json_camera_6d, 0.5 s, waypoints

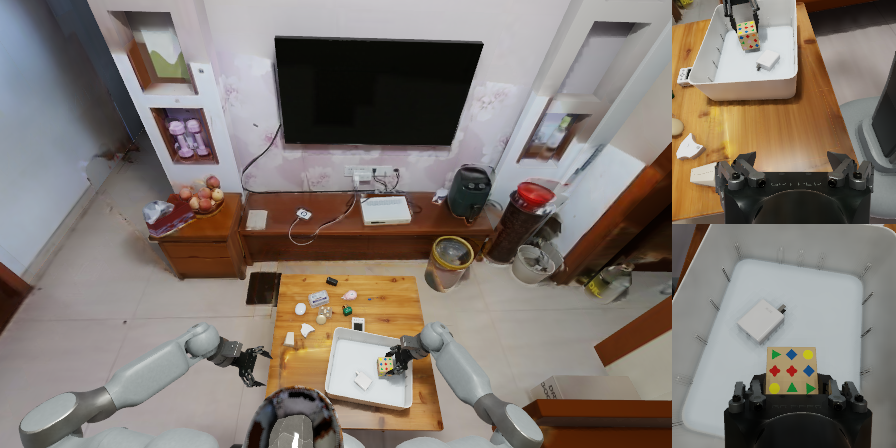R 198 566 1312, -49 60 63, -3 -74 68, 56. L -236 518 1153, 56 57 60, -15 79 -60, 87. Camera 1394, 2 -68 -74
{"right": {"position": [0.198, 0.566, 1.312], "rotation": [-0.872, -0.311, -0.379, -0.031, -0.737, 0.675], "gripper": 0.056}, "left": {"position": [-0.236, 0.518, 1.153], "rotation": [0.812, -0.250, -0.527, -0.148, 0.786, -0.601], "gripper": 0.087}}

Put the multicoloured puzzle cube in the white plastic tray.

{"right": {"position": [0.198, 0.572, 1.319], "rotation": [-0.871, -0.312, -0.378, -0.030, -0.736, 0.676], "gripper": 0.015}, "left": {"position": [-0.236, 0.518, 1.153], "rotation": [0.812, -0.250, -0.527, -0.148, 0.785, -0.601], "gripper": 0.087}}
